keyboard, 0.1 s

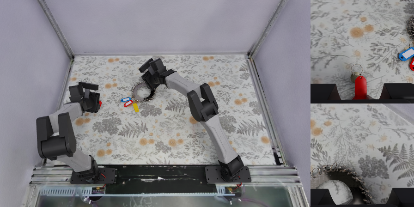R -46 961 677, -53 72 44, 64 0 77, 29. L -333 936 520, 18 75 64, 97 -2 -25, 19. Camera 974, -2 87 50, 100 2 0

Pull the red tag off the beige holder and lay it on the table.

R> a1 x29 L> a3 f3 w3 x19
